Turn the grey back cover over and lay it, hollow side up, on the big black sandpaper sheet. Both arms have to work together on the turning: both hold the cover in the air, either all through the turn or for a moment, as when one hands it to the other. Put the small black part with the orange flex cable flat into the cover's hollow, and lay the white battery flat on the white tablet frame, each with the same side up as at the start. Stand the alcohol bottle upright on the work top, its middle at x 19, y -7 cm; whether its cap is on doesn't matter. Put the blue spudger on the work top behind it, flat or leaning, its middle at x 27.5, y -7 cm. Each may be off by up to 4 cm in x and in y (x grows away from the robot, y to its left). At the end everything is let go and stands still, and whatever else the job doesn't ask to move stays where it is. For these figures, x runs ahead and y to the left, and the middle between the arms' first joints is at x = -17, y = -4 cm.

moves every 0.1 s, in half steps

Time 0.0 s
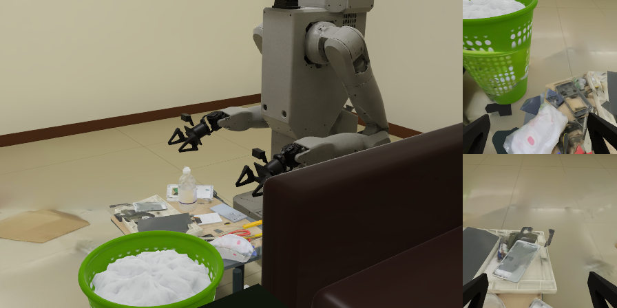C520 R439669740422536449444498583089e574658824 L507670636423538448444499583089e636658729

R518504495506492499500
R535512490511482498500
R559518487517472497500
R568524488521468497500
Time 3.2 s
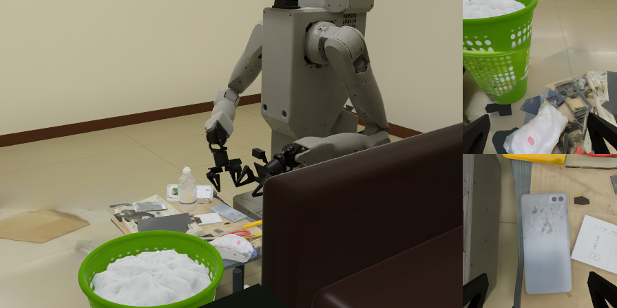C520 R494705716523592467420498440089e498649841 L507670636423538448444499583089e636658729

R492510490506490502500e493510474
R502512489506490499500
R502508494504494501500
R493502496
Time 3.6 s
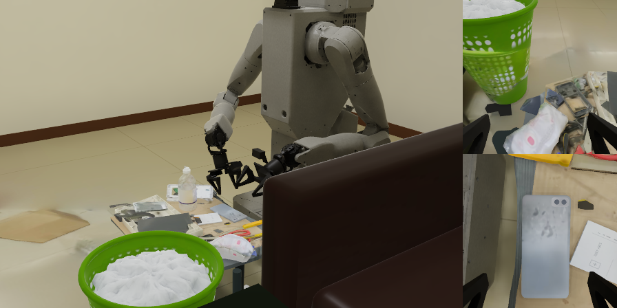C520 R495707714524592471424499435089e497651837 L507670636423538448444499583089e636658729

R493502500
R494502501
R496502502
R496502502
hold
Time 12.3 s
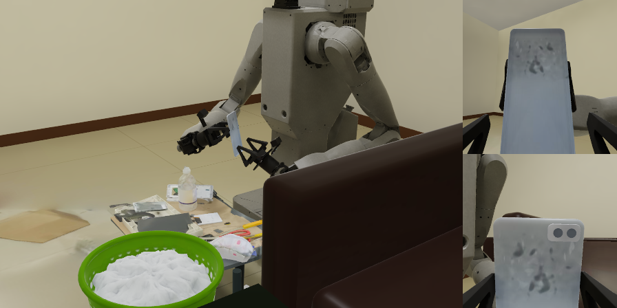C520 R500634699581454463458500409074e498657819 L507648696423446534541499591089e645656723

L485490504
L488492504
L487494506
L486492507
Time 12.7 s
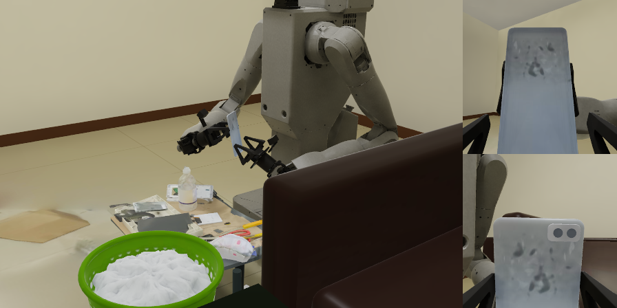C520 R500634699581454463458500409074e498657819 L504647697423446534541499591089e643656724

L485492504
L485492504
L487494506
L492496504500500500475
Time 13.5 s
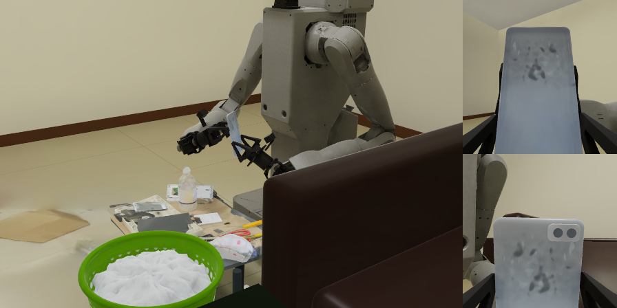C520 R499634699580453463458500409074e498657819 L502645698423446534541499591074e641657725

L500500500500500500491
hold
hold
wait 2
R500502500500500500517
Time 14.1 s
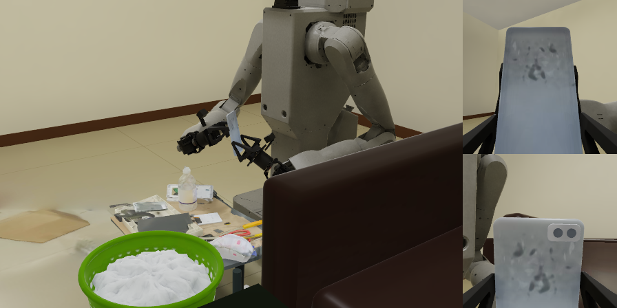C520 R499633699580453463458500409074e498657819 L502645698423446534541499591074e641657725

R500502500500500500517
R500500500500500500513
hold
hold
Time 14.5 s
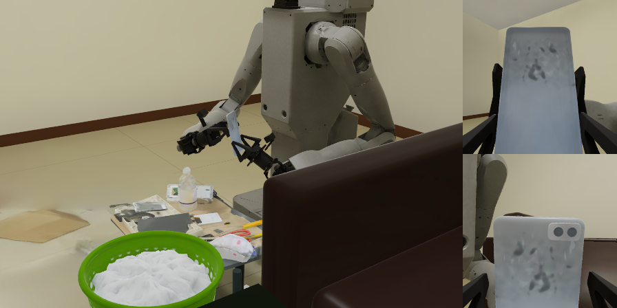C520 R500634699581454463458500409088e498657819 L502645698423446534541499591074e641657725

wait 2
R473506511509502497500
R447512522518504495500
R430518533524506492500 L489510495497498493490
R428524536529506493500 L479520488497496486490
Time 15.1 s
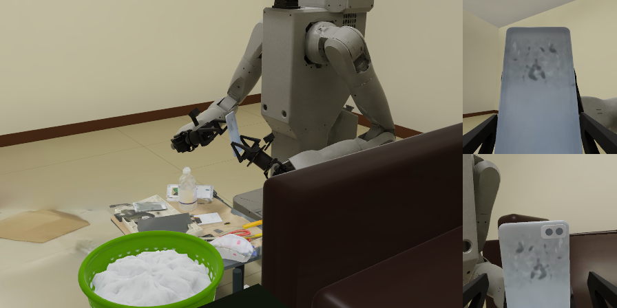C520 R492634702578455458457509410088e495655823 L501646698422447534541499591074e641657725

R444522530526506493500e465464553 L477520487497498486490
R461524529527506492500e471464558 L467528478495496482490
R469528532533506491500 L454542472493494474490
R477516523523506494500 L463532476494496479490
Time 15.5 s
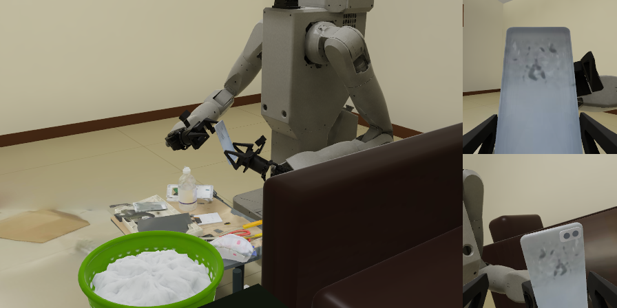C520 R481639708573461444453531417088e490648834 L493654695414462533538495593073e638659723

R485516526524506492500 L463528476494496479490
R482522527529506488500 L456540473493494474490
R489518524523502491500 L464532478494496479490
R485520526523504494500 L464528478496496481490
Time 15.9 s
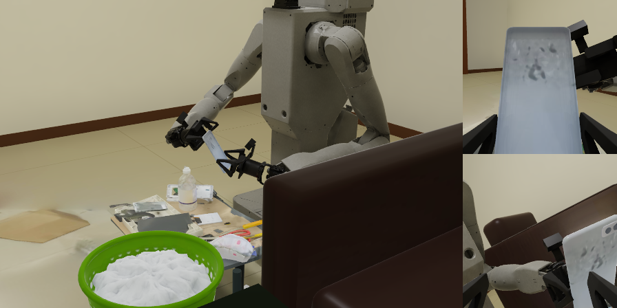C520 R478643712569467435453547426088e489644843 L486660690408477531534492594073e633661720

R478520526530508491500 L457540474493494474490
R484514523522506493500 L464532478493496481490
R487520527524504492500 L461528479493496481490
R482522527531506489500 L455540477493494474490
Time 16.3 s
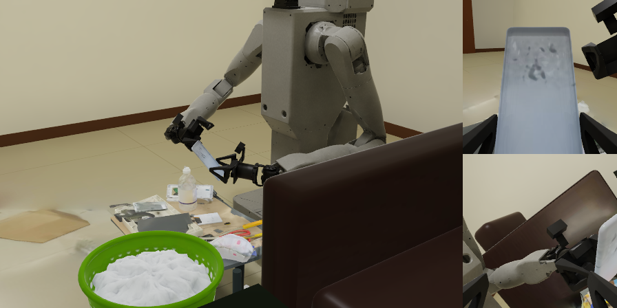C520 R474646716563476427453563438088e489639850 L478668686404494528528491595073e629663717

R487514523522504493500 L463532483494496479490
R484518528523504494500 L462528482496494481490
R479522527530506491500 L455542477493490474490
R487516523524504492500 L464532486496494481490
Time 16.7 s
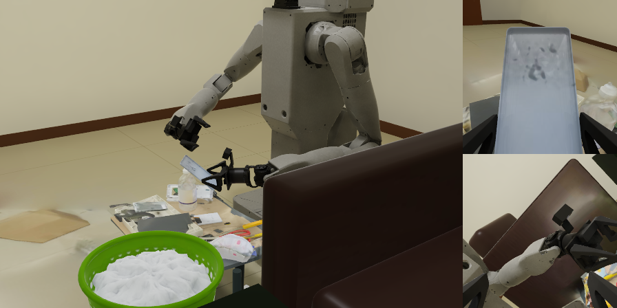C520 R471649719560484421454574451088e488634855 L472676683403511524523490597073e624664714

R486518524524504492500 L460526485497494483490
R481520526528508490500 L455538482494490477490
R487514523522506493500 L463532487494492479490
R489518527523504494500 L459526489495492482490
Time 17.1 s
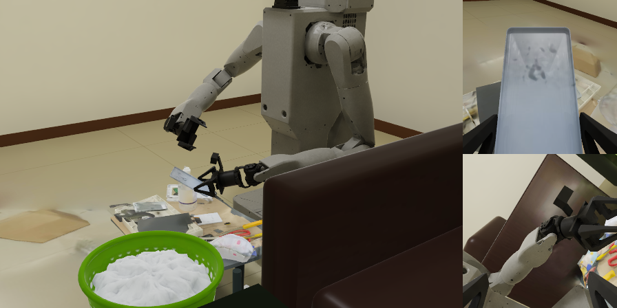C520 R467653724555497417457584468088e487628862 L464684680405527517515490598073e615666713

R483522525532508492500 L453538483494488477490
R488516521523506494500 L463534487496492481490
R491516521523506498500 L459524489497492483490
R488522521529512500500e484452531 L452538485494488477490
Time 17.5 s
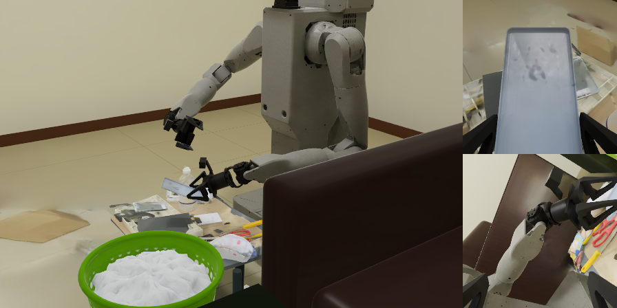C520 R463657727549511414458590488088e486623866 L457692677410542509506492599073e607667712

R494514516520508499500e481452526 L462534489496490481490
R495516518521508504500 L456526494497492483490
R486520514528514509500 L452536485494488477490e441500484
R496510509518510505500 L463534487496490481490e455500482
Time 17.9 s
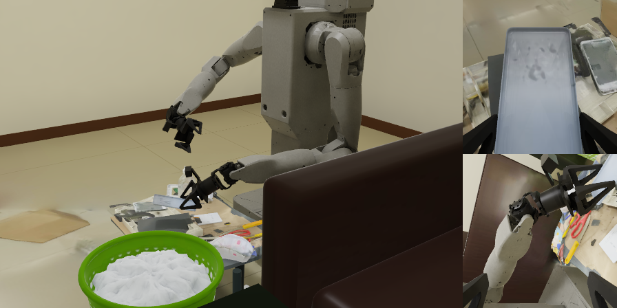C520 R461660729542526413455589505088e484616870 L450700675417555501498495600073e598668712

R506514509518510509500 L458524491496492485490
R501522506522514514500e491464518 L456532483494488479490
R507512504515510510500e488466514 L463536490496492481490
R507506504511506509500 L468524501498496489490
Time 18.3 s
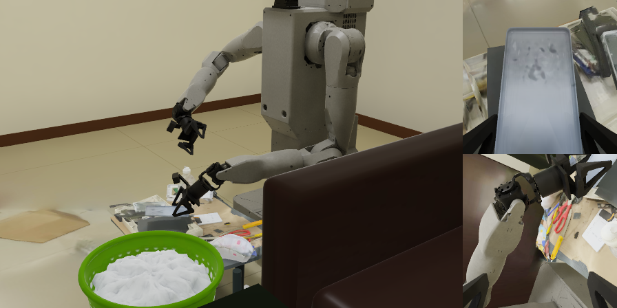C520 R463665731533541415450584521088e483610873 L442707673425566495491498600073e586667710

R497502498509508511500 L482526495498496492490
R501504498508508510500 L489536495498496489490e481498478
R507500497504506508500 L492530494498498492490e486498474
R504504501504504505500 L491522496500500493490
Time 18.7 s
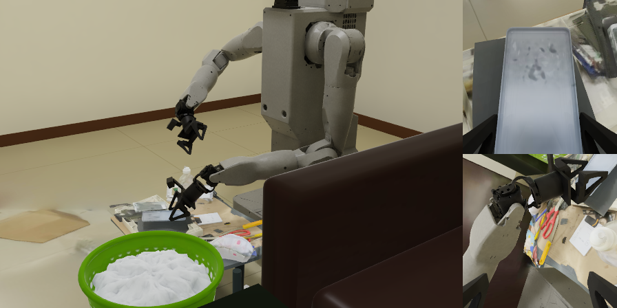C520 R462665730525547415445579528088e483608874 L439713675429570494490498599073e582667709

R504504501505502503500 L497516483499498494490
R503504499505504503500 L496512488498498496490
L497508493
R504504498505506511500 L499504494e501500481
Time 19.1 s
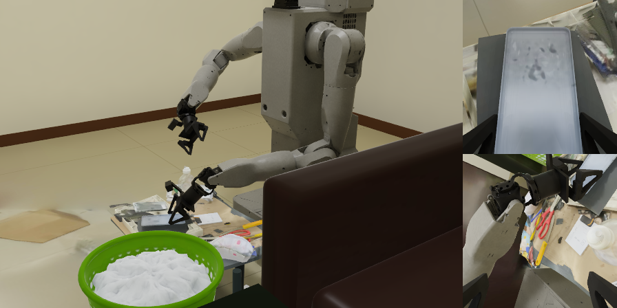C520 R462666730522550416444577531088e483608874 L439715673431572492489499599073e581666708

R505510496509510518500 Le504500479
R512508493511510519500
R511504495506504509500 L503500488
R507500497 L504502491
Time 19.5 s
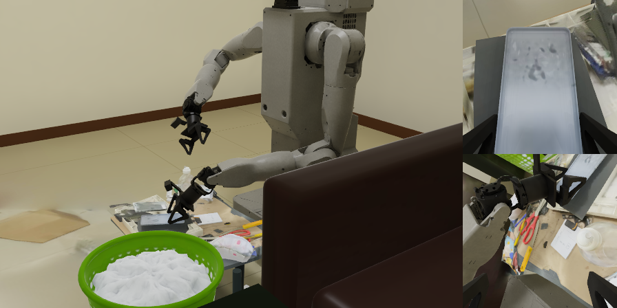C520 R462667729511557419438568540088e484608875 L438715673430571492488499599073e581666706

R506500499 L502502497
hold
hold
hold
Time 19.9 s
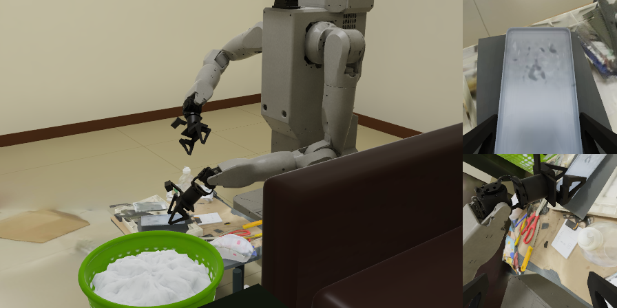C520 R462667729511557419438568539088e484608875 L439715673431572492488500599073e581666705

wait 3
L503506499500500500508
L504510501
L506514502
L504514501
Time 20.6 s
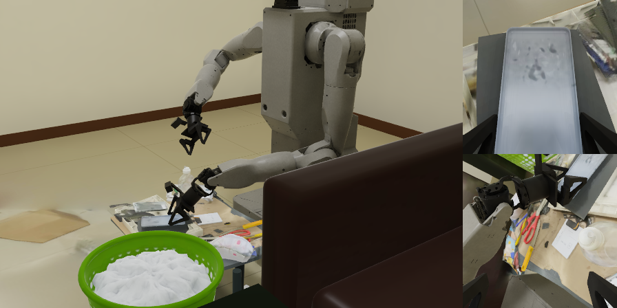C520 R463667729511557419438568539088e484608875 L439716672431572492488500599074e581666705

L503514502e506500484
L503510502500502500514e506500484
L503506499500502500509
L500500493
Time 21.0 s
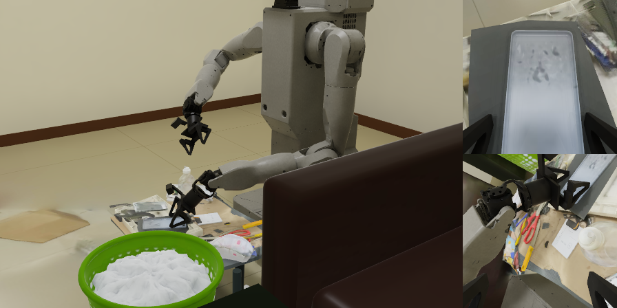C520 R463667729511557419438568539088e484608875 L440718673431572493489500599083e582667704

hold
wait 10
R506506494504506508500 L503474499499500504500
R509512489509510516500 L506450502499500509500
R521512483512510518500 L532450495499498509495
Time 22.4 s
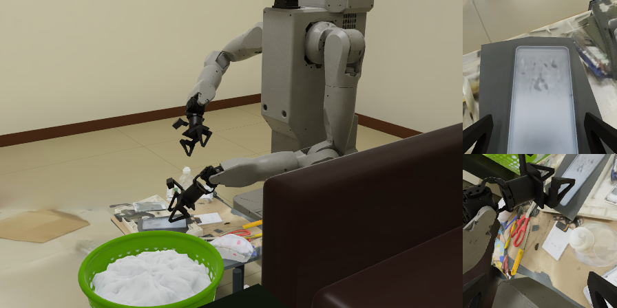C520 R463670729503562422435561546088e485611874 L439711673427568492489500599082e585667704

R526510479511512519500 L562468483499496504495
R519506479509510518500 L568490481500496500495
R519506479509510516500 L570506482499496497495
R516508479511512519500 L572510483502498497495
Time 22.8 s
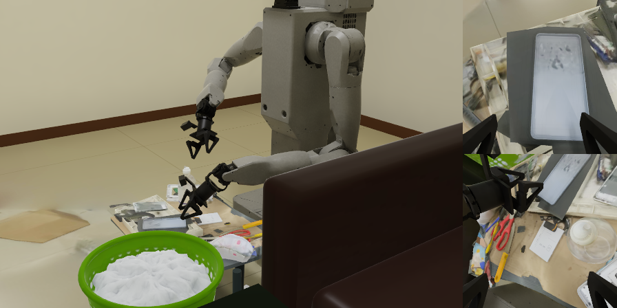C520 R467673727490568428433549555088e488617872 L450708669427567489486501599076e594668705

R517504478509510518500 L569506483502498497495
R521502476508510517500 L574510479501496496495
R514504478510512521500 L577510479502494497495
R514504478509512518500 L570508484502496497495
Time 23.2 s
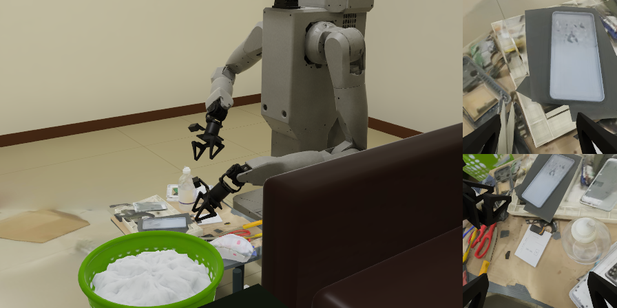C520 R470676724472572437432531566088e493628866 L465709664428568487483501598068e607667705

R518504476508510517500 L573512484502496497495
R516506477511510519500e543564457 L574510482502496497495
R516506477509510518500e550564457 L573508481502496497495
R521512473511512517500 L572510486501498496495
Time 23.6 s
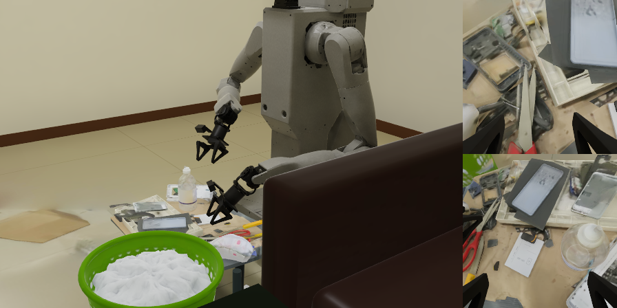C520 R472677719457571445434516573088e501640858 L478710660430570485479501598061e618666706

R526526476513514516500 L573508484501498498495
R519526474512514515500e608578440 L570506484501496498495
R511538466509514508500e645584426 L570508484502496497495
R509558465511518505500e670586411 L568508488502496497495e557482494
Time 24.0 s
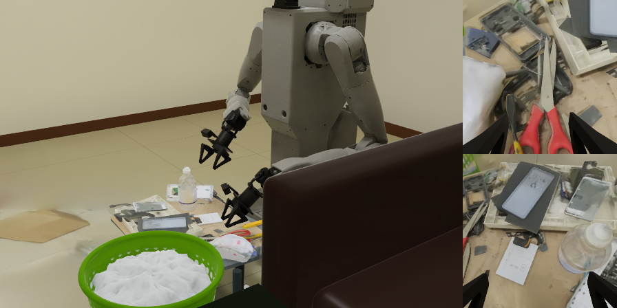C520 R474681715446570453438505579088e515651848 L492711656431571483477500597054e629663706

R522588460514520500500e678580395 L568506485502498497495e558480493
R519572467510518499500e658562408 L547506488499498497495
R513578463509518497500e645554402 L545506487499498497495
R512588457510518492500e632546396 L552504491501498498495
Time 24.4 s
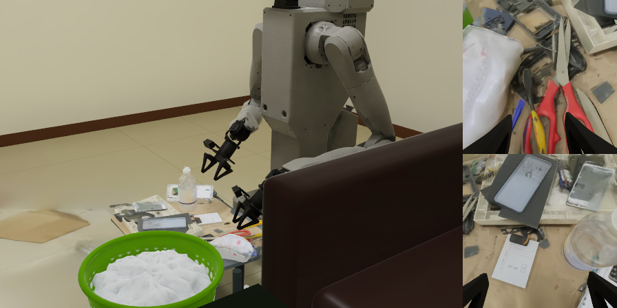C520 R475691711442572461445501583088e533659837 L501711652433572482475501597047e637660706

R514594454509518489500e617538393 L559502487501498498495
R511576462507516490500e600526408 L551508488502498497495
R509566465504514491500e587518416 L539508495501498498495
R507554471503510492500e559512433 L533502498503498499495
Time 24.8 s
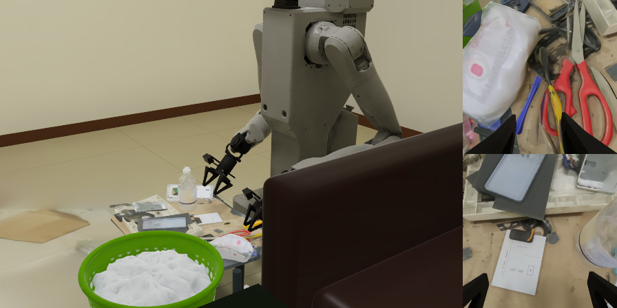C520 R476703705443576468452500588088e548664823 L511712649434573480473501596040e643658707

R507542478502508494500 L529498496503498499495
R502520489e494504487 L521502497501500498495e520490492
R496514495503502499500 L516504501500500500495e518492491
R492514494503502499500 L514502500500500500495
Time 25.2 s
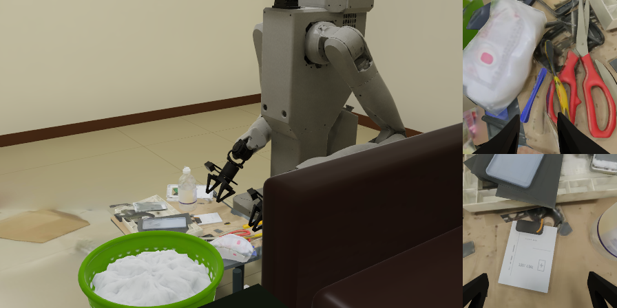C520 R478709703445578470453500588088e551665819 L515712648434573480472501596033e647656706

R490514493 L517502499501500498495
R494512494501504498500 L517502499503500499495
R495506497e486502496 L509500497502500501495e508496498
R494506494 L510500499
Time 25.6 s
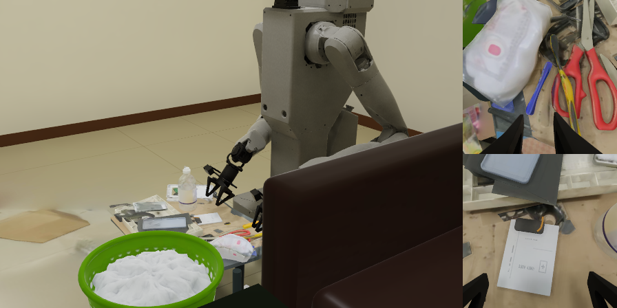C520 R478711701445579472455501589088e550665817 L517713647434573480471501596027e649655706

R493506493500504500500 L512500501
R492512497 L514502500501500498500
R494508498 L510502499
R494502498 L503500502
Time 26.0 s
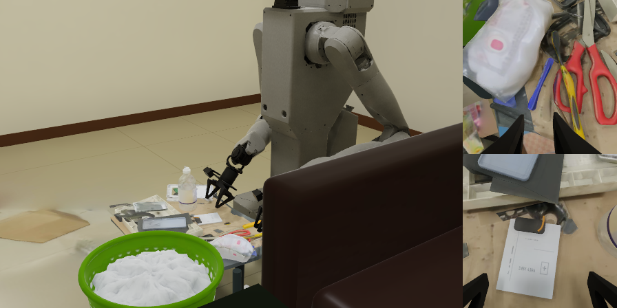C520 R478713701445579473456500590088e549665816 L519713647435573480471501596026e650654706

R494498498
R494498498
R496498499
R496498499
hold
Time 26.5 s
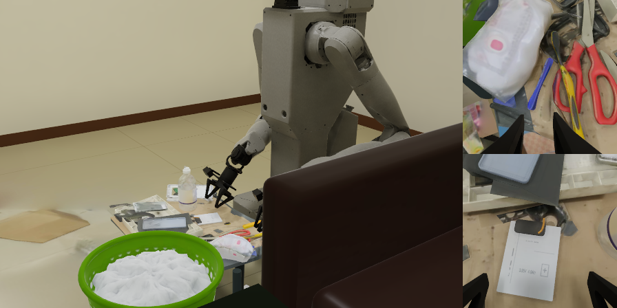C520 R477713701445579473456500590088e549666815 L519713647435573480471501596026e650654705

hold
R488516492500504500500 L489516495502506497500
R478530483501506498500 L478532490503512492500
R472538477501508498500 L468540483502514489500
R473532475498506499500 L466532475498512492500
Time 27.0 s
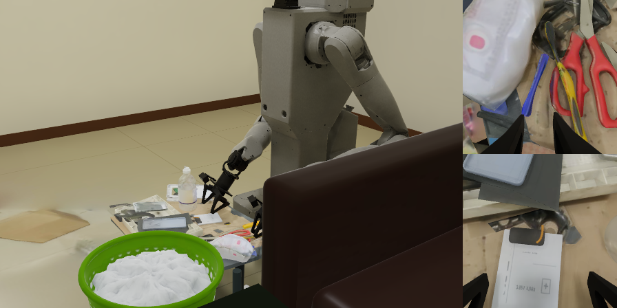C520 R474718699444579476460499592088e547666811 L516718647437576486478499597026e647656700

R478528478498504499500 L470526480497512493500
R482524483501504498500 L478524486500510493500
R488518489 L484518487501506496500
R495514489 L491516489499504497500
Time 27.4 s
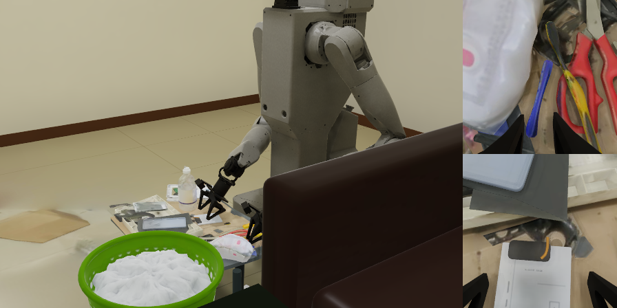C520 R470723696444580478463500593088e546667805 L512723644439579491484499599026e642657692

R497514493 L493516496
R498516496e516500487 L494516498
R498514496500500500500e519500486 L495516497498502499500
R502512497 L492512497e494500484
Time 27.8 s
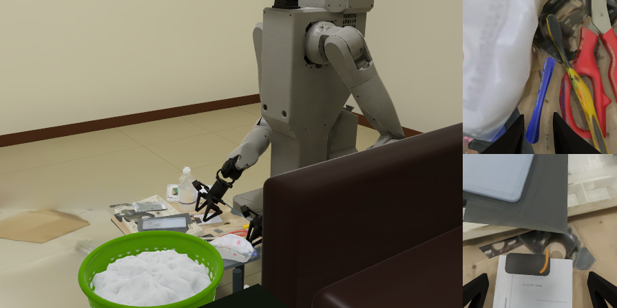C520 R467725694443579478464500593088e546667803 L511727644440580491486500599026e641658691

R511516498 L494510498e496500485
R507516500 L496510495
R504510501 L499506494
R504504501 L499504494
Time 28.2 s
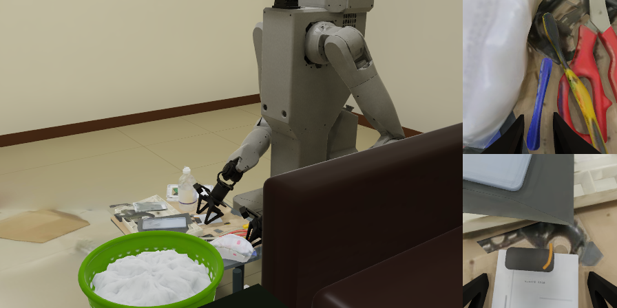C520 R468727695444580478463500593088e547667802 L511728645440579492487500599026e641657689

R504502501 L501504496
R506502499 L501504496
R504500498 L501504496
R504500498 L501502496
L499502497
hold
